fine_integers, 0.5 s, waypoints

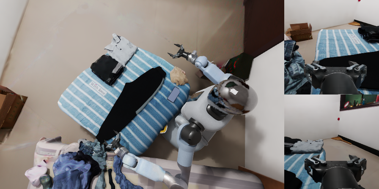R 506 -319 161, 96 12 -25, 12 -99 0, 103. L 387 591 122, 83 0 -55, 0 -100 1, 103. Camera 238 373 1414, 13 -16 -98, -74 -67 1
50604,-31855,16127,-24203,-1521,-18754,10340,38669,59100,12197,27589,152,14820,10340

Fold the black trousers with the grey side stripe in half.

50611,-31861,16041,-24214,-1559,-18741,10340,36654,64186,9921,28053,387,14220,10340
